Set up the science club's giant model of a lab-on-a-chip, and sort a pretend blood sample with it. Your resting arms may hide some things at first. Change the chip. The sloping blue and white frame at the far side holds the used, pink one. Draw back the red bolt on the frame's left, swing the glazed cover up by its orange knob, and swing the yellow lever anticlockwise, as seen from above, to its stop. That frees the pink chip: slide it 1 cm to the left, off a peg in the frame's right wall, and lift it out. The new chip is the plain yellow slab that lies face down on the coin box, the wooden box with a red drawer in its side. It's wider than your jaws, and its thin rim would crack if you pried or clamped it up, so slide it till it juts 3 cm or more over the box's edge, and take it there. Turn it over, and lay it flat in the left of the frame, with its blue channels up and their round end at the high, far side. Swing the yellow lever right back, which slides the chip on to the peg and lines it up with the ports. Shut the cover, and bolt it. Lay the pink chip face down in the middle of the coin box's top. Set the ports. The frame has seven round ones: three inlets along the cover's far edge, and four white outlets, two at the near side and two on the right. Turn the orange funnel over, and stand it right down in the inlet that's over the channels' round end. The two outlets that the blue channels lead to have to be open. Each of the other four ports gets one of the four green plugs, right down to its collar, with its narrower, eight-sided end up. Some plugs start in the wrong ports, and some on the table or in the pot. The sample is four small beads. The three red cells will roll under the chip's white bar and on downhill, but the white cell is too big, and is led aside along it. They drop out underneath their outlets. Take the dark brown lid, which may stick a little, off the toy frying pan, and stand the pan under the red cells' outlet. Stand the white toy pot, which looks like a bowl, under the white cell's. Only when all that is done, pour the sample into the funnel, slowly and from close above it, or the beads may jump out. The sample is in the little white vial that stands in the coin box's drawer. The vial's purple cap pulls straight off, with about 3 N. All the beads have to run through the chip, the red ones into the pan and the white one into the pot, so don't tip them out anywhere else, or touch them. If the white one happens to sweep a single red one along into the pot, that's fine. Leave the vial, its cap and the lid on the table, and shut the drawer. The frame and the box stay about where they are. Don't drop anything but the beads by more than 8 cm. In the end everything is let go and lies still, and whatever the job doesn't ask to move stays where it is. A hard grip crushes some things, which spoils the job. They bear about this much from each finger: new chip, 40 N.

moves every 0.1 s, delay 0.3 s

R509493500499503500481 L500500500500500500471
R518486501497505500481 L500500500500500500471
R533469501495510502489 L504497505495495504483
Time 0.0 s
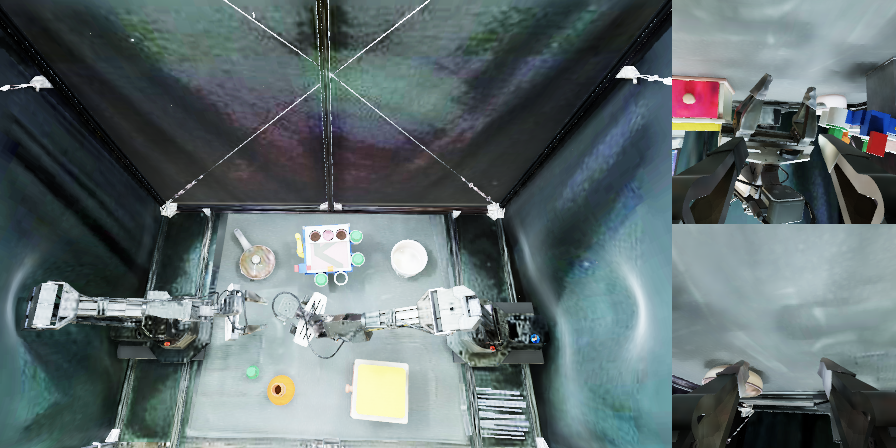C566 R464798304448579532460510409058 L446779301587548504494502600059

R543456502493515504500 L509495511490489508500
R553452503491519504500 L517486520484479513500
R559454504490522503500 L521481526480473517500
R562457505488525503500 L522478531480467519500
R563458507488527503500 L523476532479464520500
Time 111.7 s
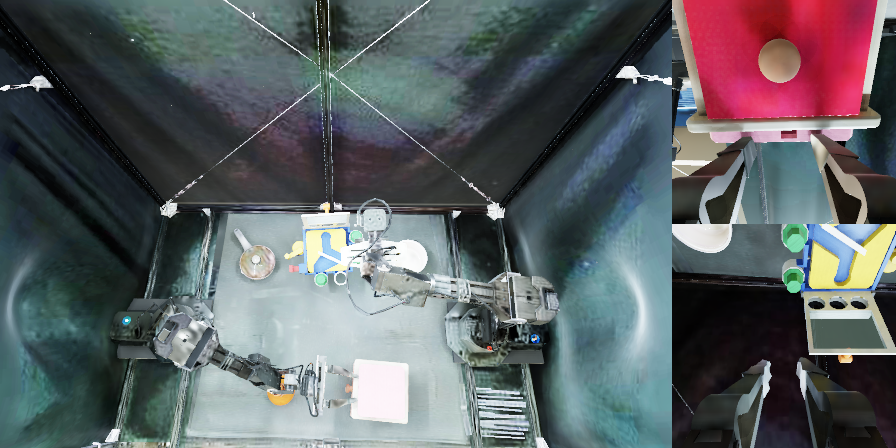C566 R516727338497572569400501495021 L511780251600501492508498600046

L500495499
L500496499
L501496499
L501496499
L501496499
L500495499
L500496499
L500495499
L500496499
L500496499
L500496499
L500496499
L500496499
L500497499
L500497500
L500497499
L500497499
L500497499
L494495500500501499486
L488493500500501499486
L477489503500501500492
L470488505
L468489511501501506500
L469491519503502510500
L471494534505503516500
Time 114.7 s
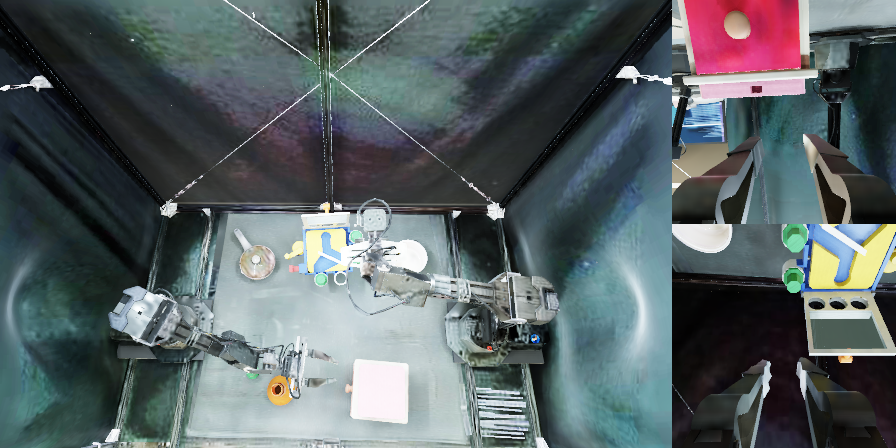C566 R516727338497572569400501495021 L494770266597523489513493599033

L472504547510502524500
L479501540508498519500
L478499545512498522500
L474497560517497529500
L470494572518495533500
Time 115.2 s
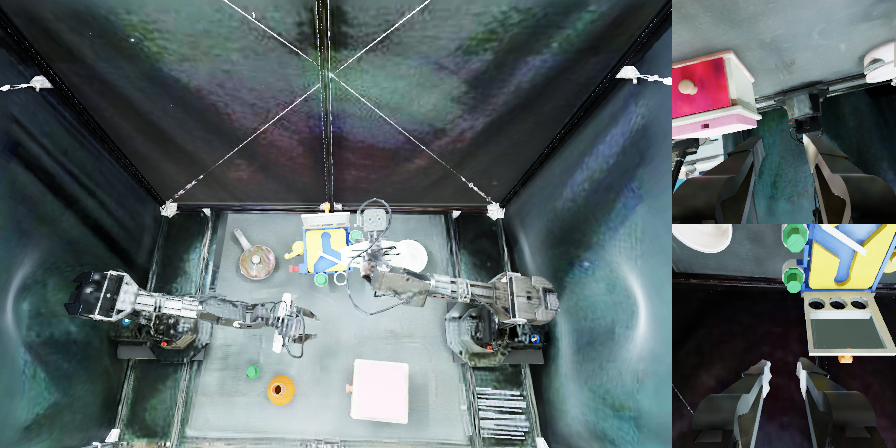C566 R516727338497572569400501495021 L482769291583556494519482597033

L469494570515494536500
L469495565513495538500
L470497562510493540500
L471497560508491540500
L476500550505491534500
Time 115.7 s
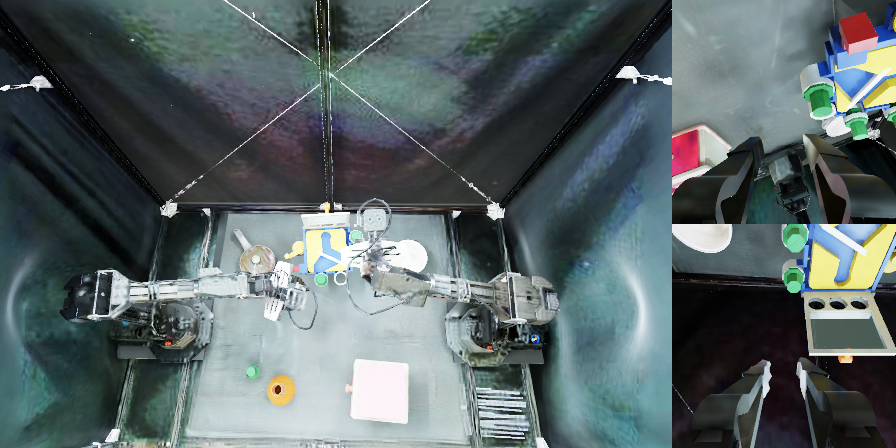C566 R516727338497572569400501495021 L470766318548586516526469592033

L480503540503492528500
L488506525502495518500
L494509514501497511500
L498508506500499505500
L500506502
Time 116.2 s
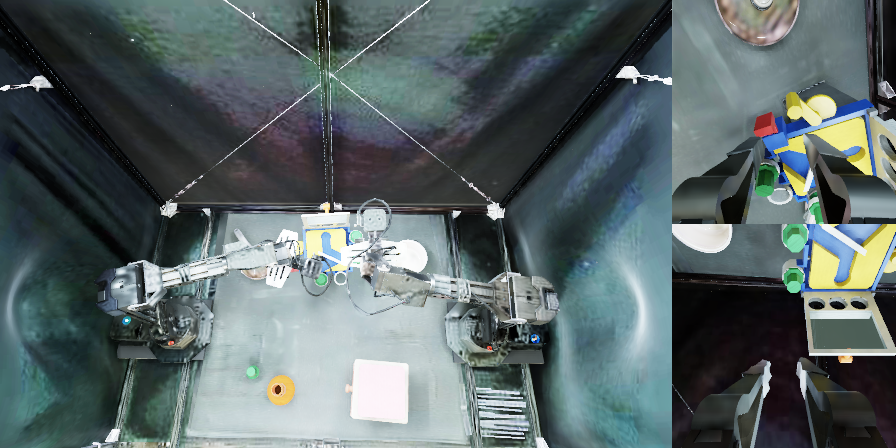C566 R516727338497572569400501495021 L459765339503596527528474592033

L500504501
L501504501
L500504501
L501504500
L501504500
L501505500
L501505500
L500505501
L500505501
L501505500
L501505500
L501505500
L501505500
L501505500
L500505501
L501504500
L500505500
L501505500
L501505500
L501505500
L501505500
L501505500
L501503500
hold
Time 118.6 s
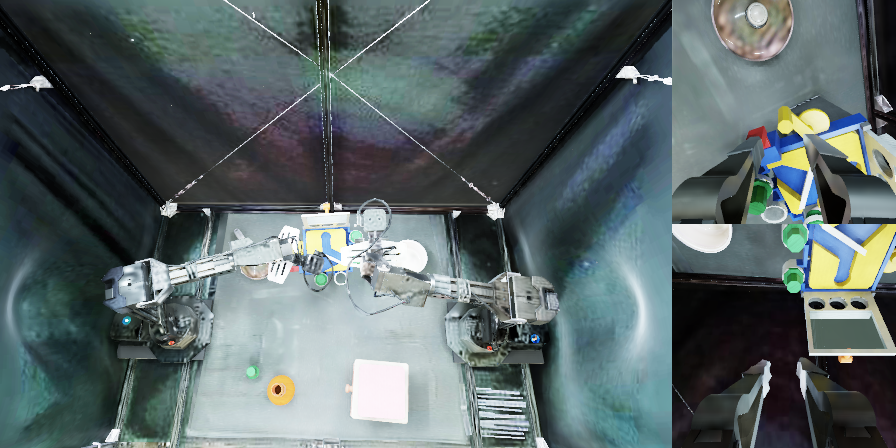C566 R516727338497572569400501495021 L459766340500596527529474592033

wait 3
L499503500
L499505501
L499509502
L498514503
L497518503
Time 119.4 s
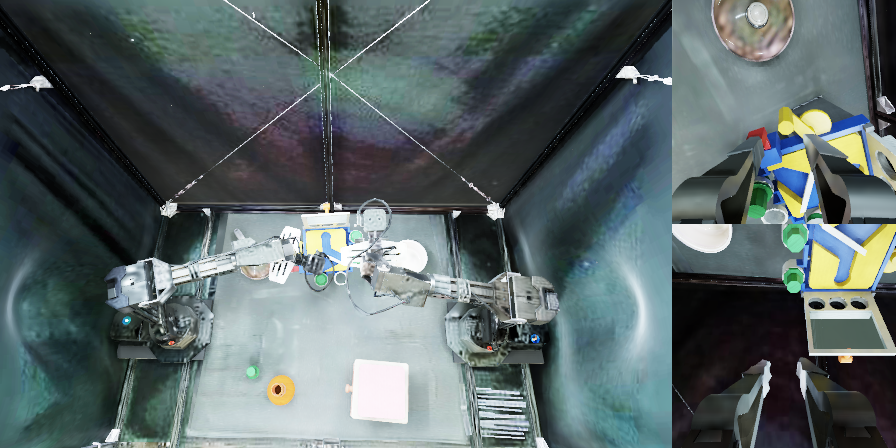C566 R516727338497572569400501495021 L459767341499596527529475592033

L497518504
L497516503
L497514502
L496510501
L496507500
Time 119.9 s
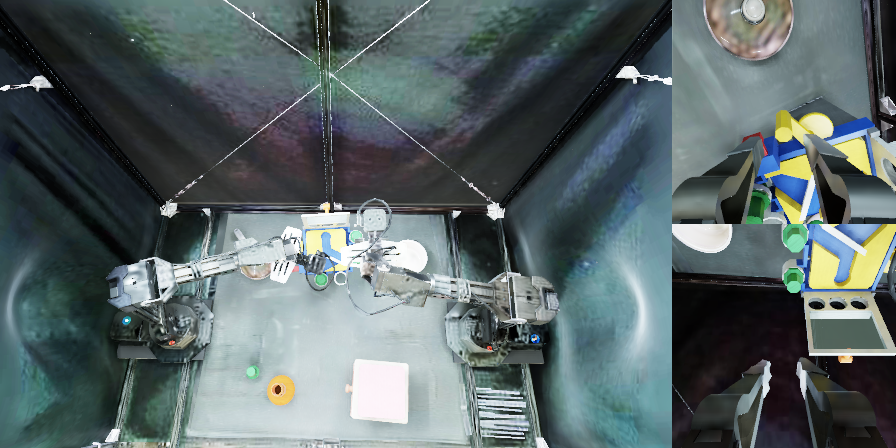C566 R516727338497572569400501495021 L460771342500596527529474592033

L497505500
L497505499
L496505499
L497504499
L497504499
L497504499
L497504499
L497504499
L497503499
L498502499
hold
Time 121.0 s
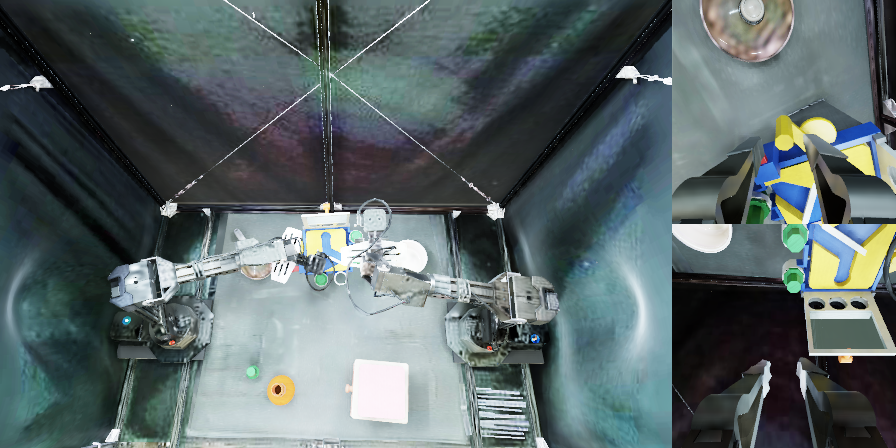C566 R516727338497572569400501495021 L459773343499596527529475592033

hold
hold
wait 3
L500499501500499500475
L501499500500499500475
L500499500500500500487
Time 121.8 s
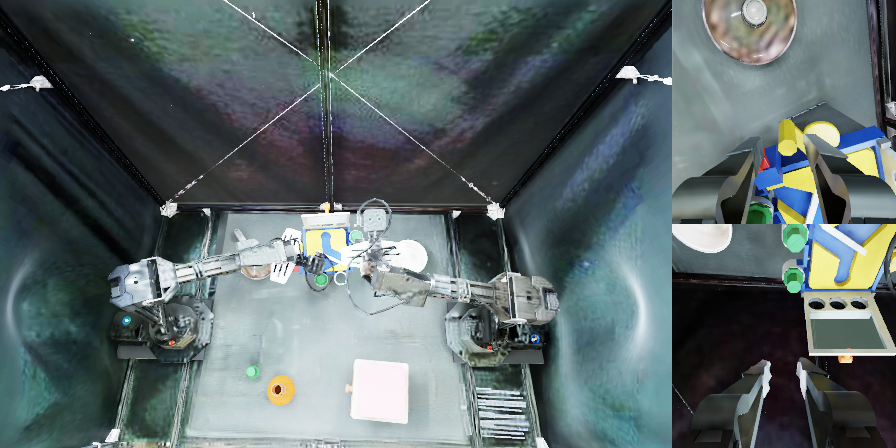C566 R516727338497572569400501495021 L459774342498596527529475592033

L500500498499500500493
L500499498499500500493
L500500498499500500493
L499500500499505502490
L498499501499510503490
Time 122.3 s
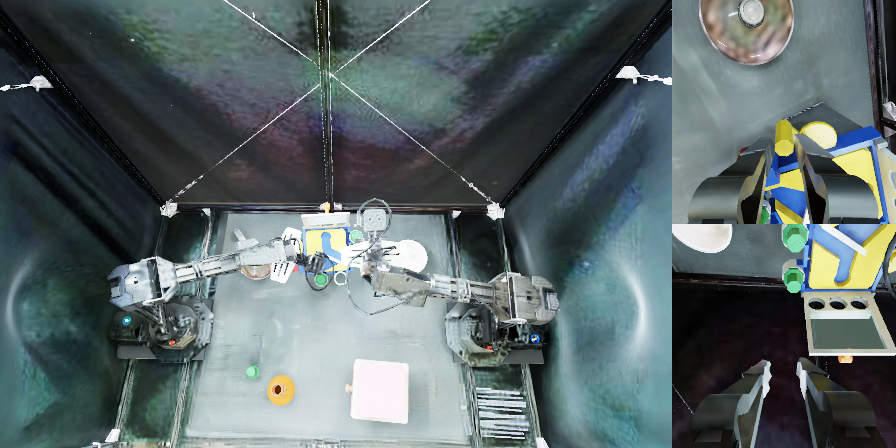C566 R516727338497572569400501495021 L459774343499596527529474592015

L497498505499518506490
L497497507499524507490
L497497509498529508490
L498497510498530508490
L499496511498530509490
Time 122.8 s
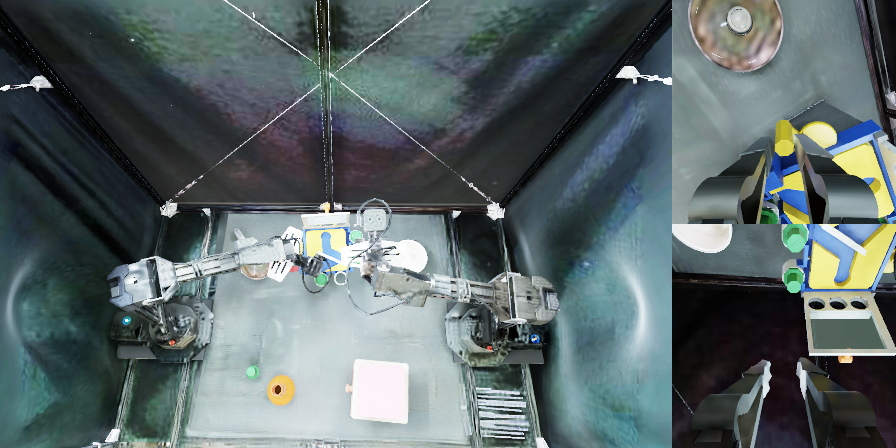C566 R516727338497572569400501495021 L458774345498596528547477585015

L501496511499531509490
L502496511499531509490
L503496511499531509490
L504496511499531509490
L505496511499530509490
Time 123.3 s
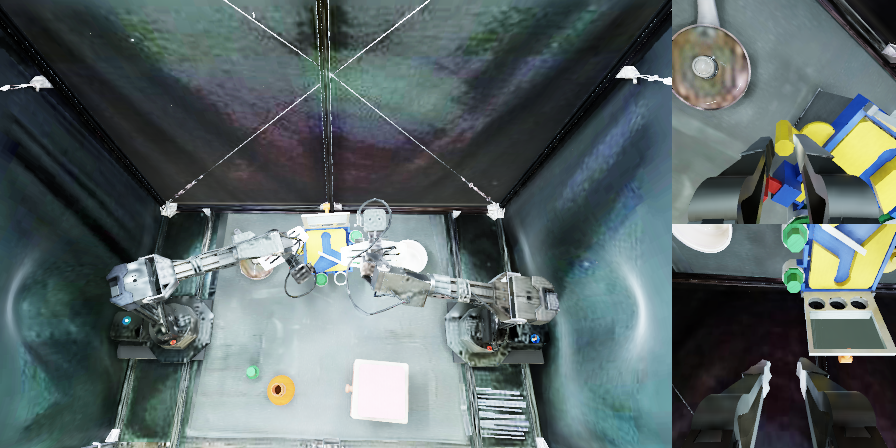C566 R516727338497572569400501495021 L458772350499596528584486552015

L507496510499531509490
L508497510499531509490
L509497509498531509490
L510497509499531509490
L512497507499531509490
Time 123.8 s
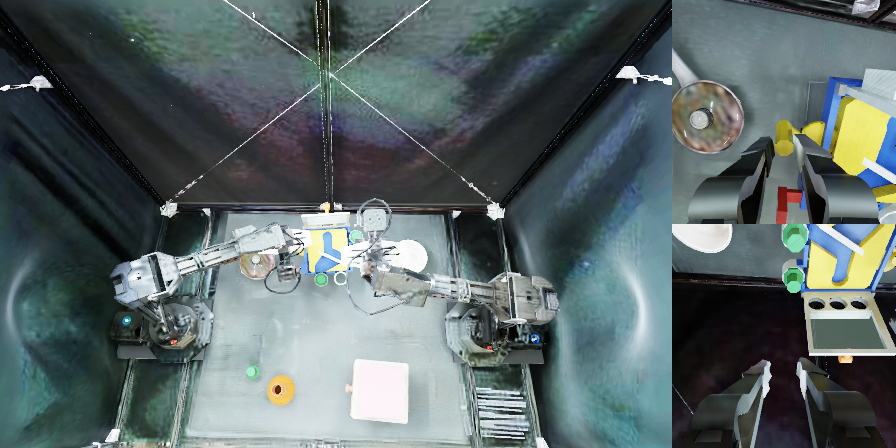C566 R516727338497572569400501495021 L460771354499596528600500505015

L513498507499531509490
L513498506499529509490
L512498505499528508490
L510498504499523506490
L509498502499519505490
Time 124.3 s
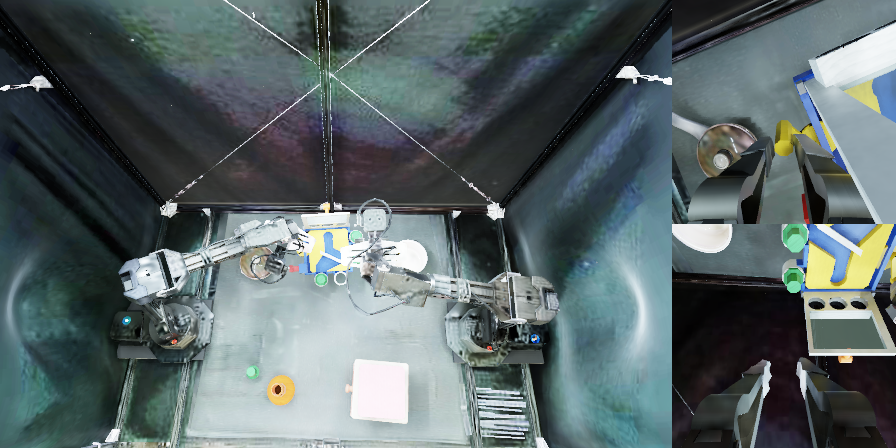C566 R516727338497572569400501495021 L464771357498596528590514458015

L506499502499511503490
L504498501500505501490
L504499501
L504499501
L503499501
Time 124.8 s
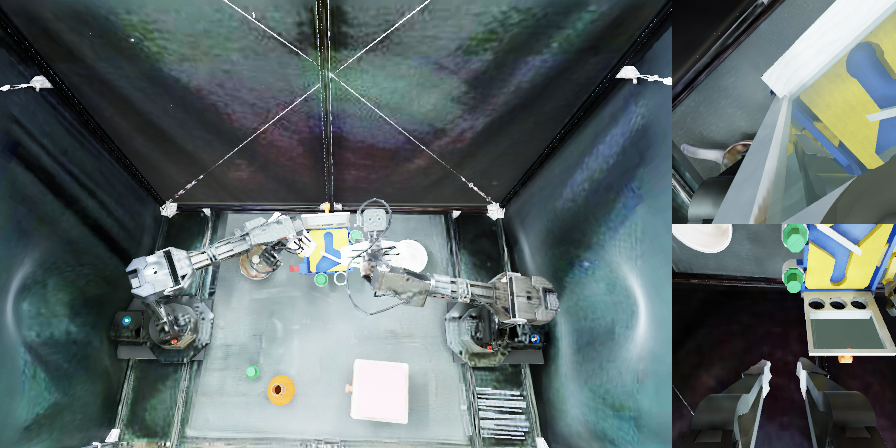C566 R516727338497572569400501495021 L466770358497596527576519438015

L504499501
L504500501
L504499501
R500500501500500500518 L504499501500502499515
R500499500500500501518 L504499501500502500515
R500500501500500500511 L503499500500501500512
L502498500
L502498500
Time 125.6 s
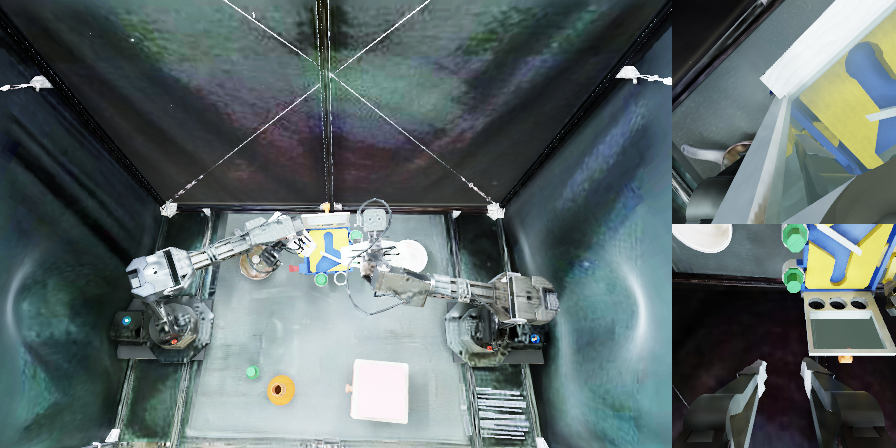C566 R516727338496572569400500494037 L466771358498596527576519438027

L502498500
L502498500
L502499500
hold
L501494498
L500489496
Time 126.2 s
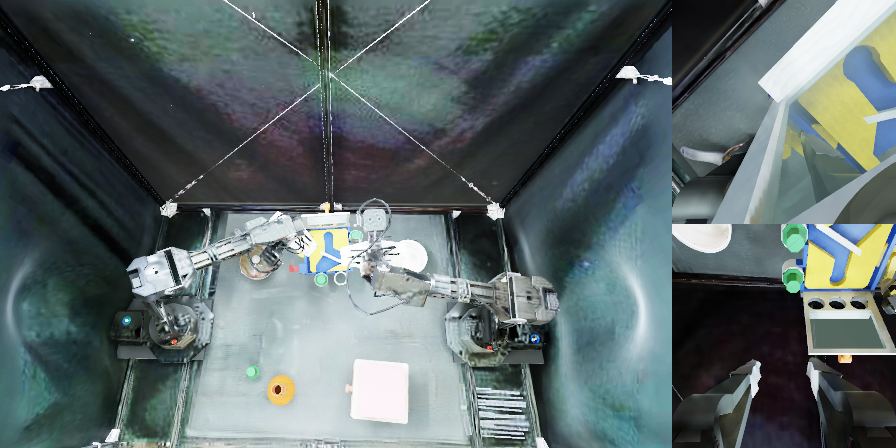C566 R516727338496572569400500494039 L467770358498596527576519438028

L499480492500500500500
L499473489501499500500
R491501507 L495471481501496498500
R482501515 L490471475501492497500
R467501529501500501500 L481481463501486494500
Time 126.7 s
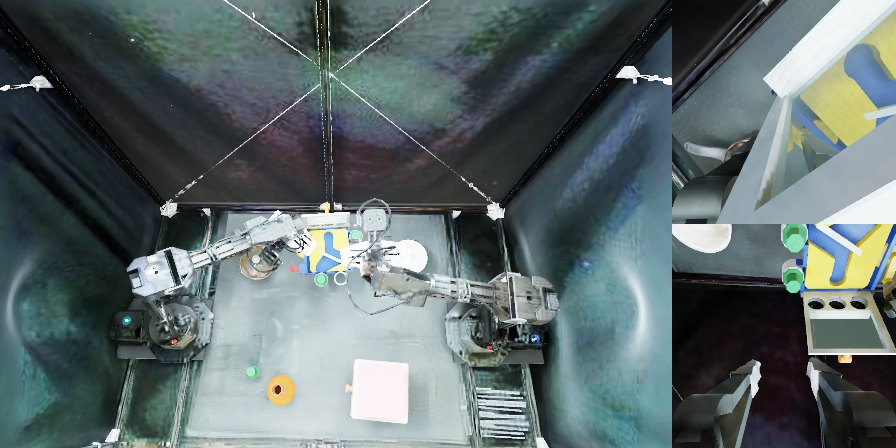C566 R516727338496572569400500494039 L466767357496596527576520438028

R457502538 L473492453501480494500
R452503544501500503500 L466500443501475492500
R451503546 L461505438500472491500
R460504541 L459507437500471491500
R469507535 L459509439500471492500
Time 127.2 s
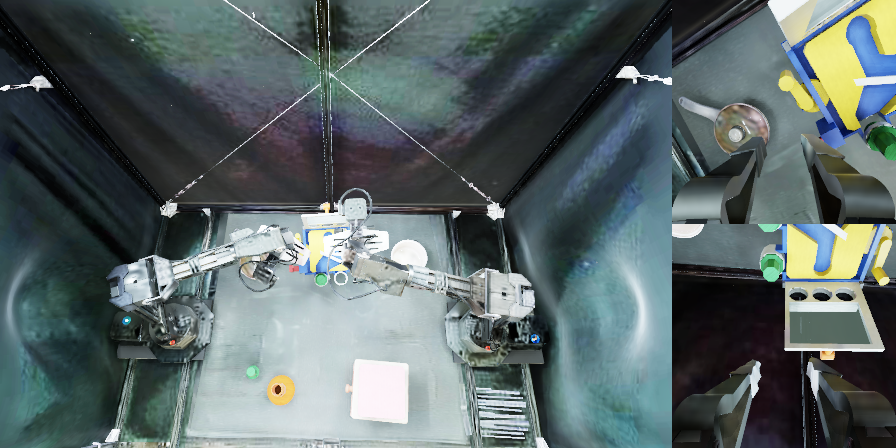C566 R502729349496572569400501493039 L458760341497596527591514462028

R481507525 L464509449500476494500
R490507519 L471508459500482495500
R496507516 L481506477500490498500
R497507514 L490504489500496500500
R500509513 L495504497
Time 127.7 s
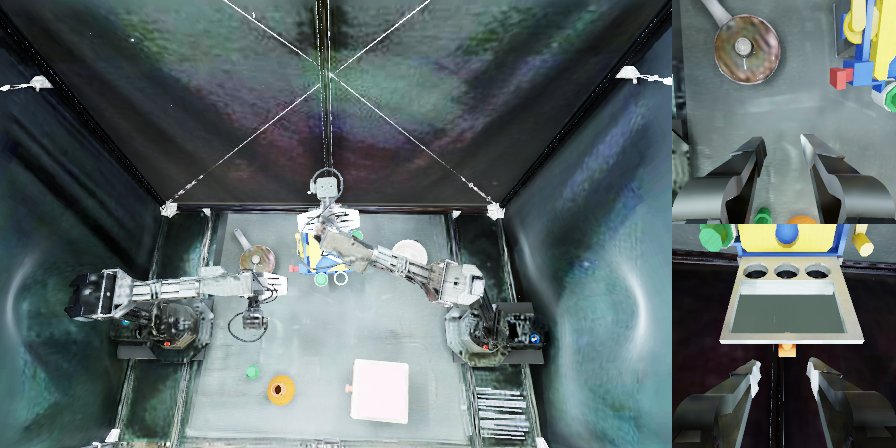C566 R489734363496572569400500494039 L444762317499596527600500503028

R501513512500501499500 L497503499
R501512510 L497503499
R501510509 L497502499
R501505506 L497502499
R502501504 L497502499
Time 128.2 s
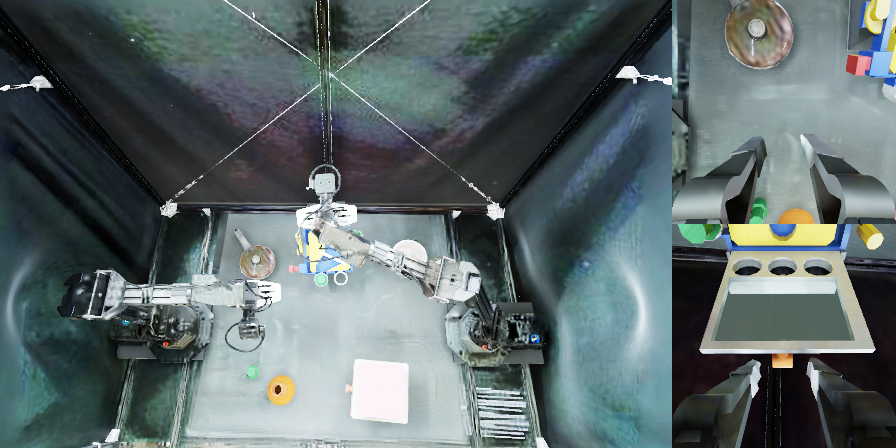C566 R488738368496572570400501493039 L442763314499596527600499507028

R502500502 L498503499
L498503499
R502498501 L498502499
R502498501 L498503499
R501498501 L498502499
